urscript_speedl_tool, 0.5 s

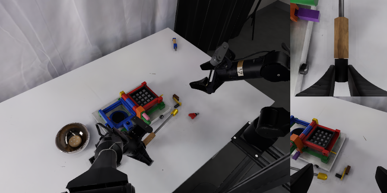R 187 470 452, -68 60 42, 51 -2 86, 92. L -22 651 265, 28 91 31, 74 0 -67, 18. Camera 697, 0 79 61, 100 0 0

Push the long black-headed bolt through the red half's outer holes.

speedl(in_tool([0.025, 0.002, -0.003, -0.02, -0.02, -0.20]), a=5) # right
rq_move(126) # right
speedl(in_tool([0.033, -0.001, -0.041, -0.02, 0.05, 0.00]), a=5) # left
rq_move(249) # left
